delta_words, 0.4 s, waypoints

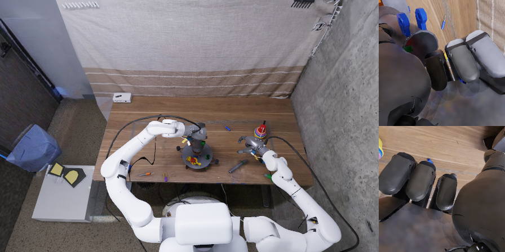R 290 1193 601, -45 89 8, -27 -5 -96, 58, tips -56 -131 234, -55 -198 235, -22 -142 136, 2 -144 130, 17 -149 127. L 25 1111 624, -19 87 45, 92 -1 40, 51, tips -77 140 216, -78 203 217, -40 150 120, -16 154 117, 1 158 112. Camera 1402, -1 84 54, 100 2 0

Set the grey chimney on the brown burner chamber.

R right 0 tipaway 0 open 2t500500500i500501500r500500500 L right 0 tipaway 0 open 27t500500500l500500500
